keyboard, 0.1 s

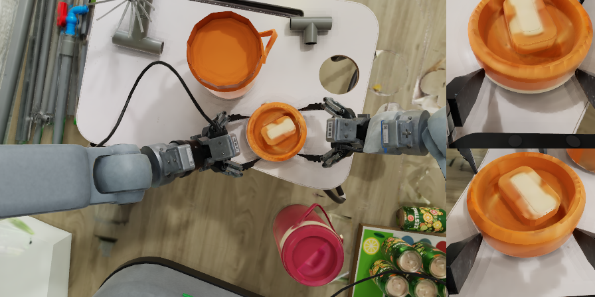R 115 835 -3, -75 66 1, 1 0 100, 89. L 23 839 -15, 75 64 20, 26 -1 -96, 87. Camera 1114, -5 100 -4, 100 5 0

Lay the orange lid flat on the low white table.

R> f1 x6 L> f1 x3
